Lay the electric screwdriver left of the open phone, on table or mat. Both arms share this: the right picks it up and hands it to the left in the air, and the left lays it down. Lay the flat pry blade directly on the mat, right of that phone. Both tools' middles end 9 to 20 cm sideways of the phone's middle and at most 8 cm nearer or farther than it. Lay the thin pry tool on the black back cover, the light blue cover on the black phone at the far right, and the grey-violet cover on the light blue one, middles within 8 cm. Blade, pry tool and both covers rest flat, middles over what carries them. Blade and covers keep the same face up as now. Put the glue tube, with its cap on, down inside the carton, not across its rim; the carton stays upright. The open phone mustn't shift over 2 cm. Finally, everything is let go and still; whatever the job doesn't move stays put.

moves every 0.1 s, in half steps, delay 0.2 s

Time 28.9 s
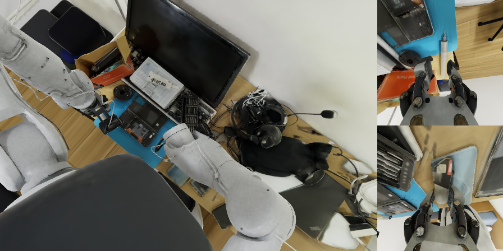C578 R498752276500600500551500414032e539634235 L421737316498600503419500441032e397599325

R499502499500500500469
R499496499
R499490499
R491476492
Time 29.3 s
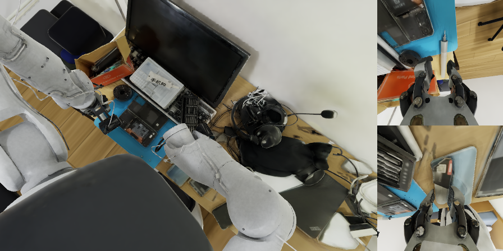C578 R498752276500600500551500414032e540634235 L421737316498600503419500441032e397599325

R485466486
R488476492
R497490500
hold
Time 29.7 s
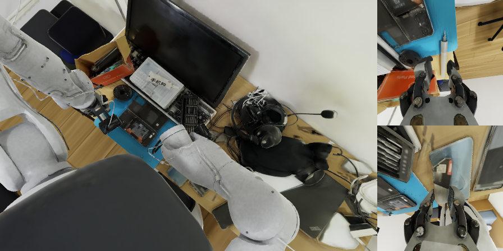C578 R496748274500600499551499414032e540632234 L421737316498600503419500441032e397599325

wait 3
R474500487500496500490
R445500474500492500490
R444500472499492501490
R449502499499482501490e481522512
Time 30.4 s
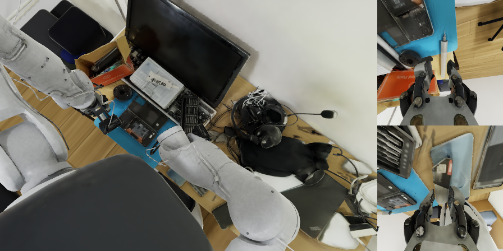C578 R494747273501600500552500414032e540631235 L421737316498600503419500441032e397599325

R450504525500474500490e469530515
R458504521500484503490
R467504521501486501490
R473504527501482499490
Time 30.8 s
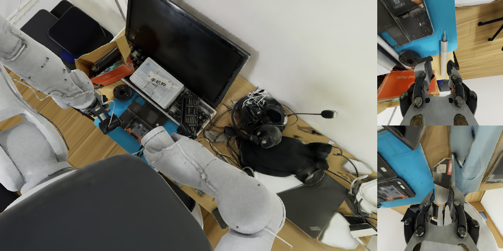C578 R484747273501600499562499422032e535634238 L421737316498600503419500441032e397599325

R466502525500480500490
R475502521501486501490
R484508515501492501490
R488512510500492500490
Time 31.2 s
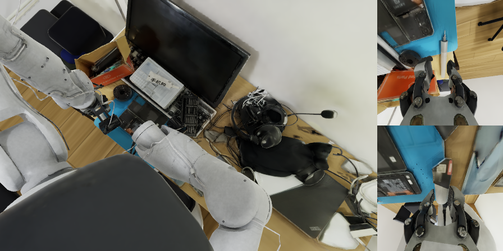C578 R478747278501600500571499430032e529636240 L421737316498600503419500441032e397599325

R489512506500494500490
R490512507500494500490
R493510505
R493508502
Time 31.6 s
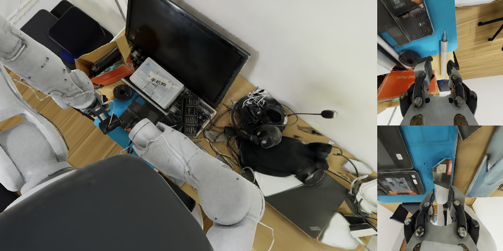C578 R476750280501600500576500434032e526639241 L421737316498600503419500441033e397599325

R496510502
R499510501
R499510499
R500506500500500500514
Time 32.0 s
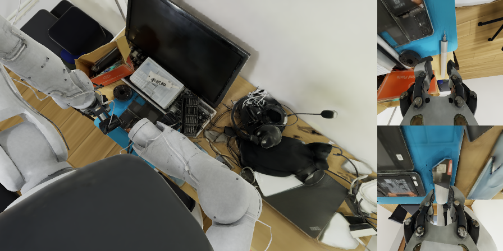C578 R475751280500600500576500435032e526641241 L421737316498600503419500441033e397599325

R500504500500500500513
R500502500500500500511
hold
hold
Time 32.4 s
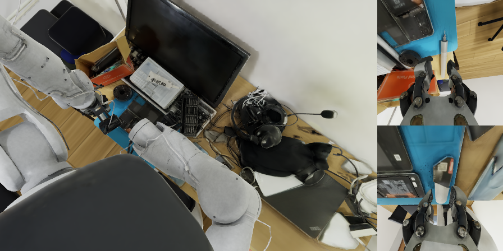C578 R475752280500600500576500435043e526642241 L421737316498600503419500441033e397599325

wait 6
R501480499
R503458497
R531464487500500500540
R557484477500502500540
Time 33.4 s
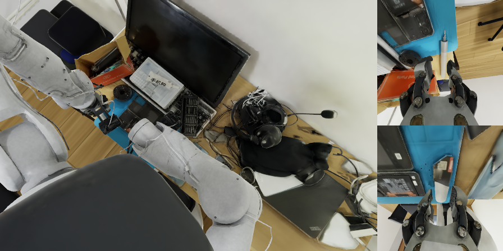C578 R475750280500600500576500435044e527641240 L421737316498600503419500441033e397599325

R552494480499502499530
R550500478499502499511e526468489
R554502474e529466486
R567502472
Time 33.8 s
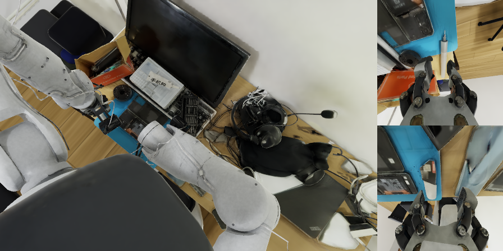C578 R483746276500600500575500434084e534636238 L421737316498600503419500441033e397599325

R543500483
R531502485
R529502486
R533502485501502499500e510476493
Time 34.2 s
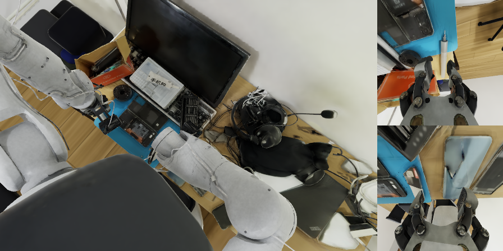C578 R493747272500600499575500434085e539631235 L421737316498600503419500441033e397599325

R526500489e504476496
R524498489
R517498491
R515500492
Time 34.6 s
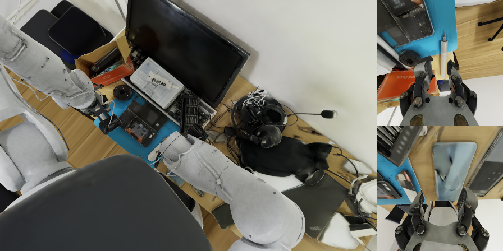C578 R498747270500600500574500433085e541628234 L421737316498600503419500441033e397599325

R515500492
R515500492
R514500494
R508500497
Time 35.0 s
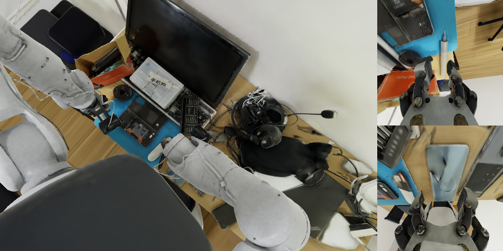C578 R501748268500600500574500433085e543627233 L421737316498600503419500441033e397599325

R504498498e496490502
Re494490503
hold
hold
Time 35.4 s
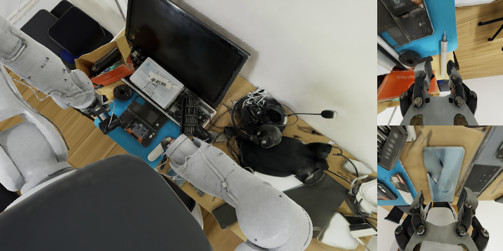C578 R502748268500600500574500433085e543626232 L421737316498600503419500441033e397599325

hold
hold
hold
hold
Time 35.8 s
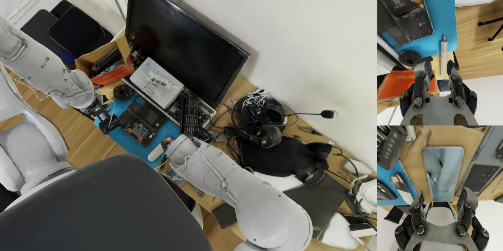C578 R502747268501600500574500433085e543626232 L421737316498600503419500441033e397599325

R500518500
R501536499
R500532497
R500520500
R500512503
R501512501
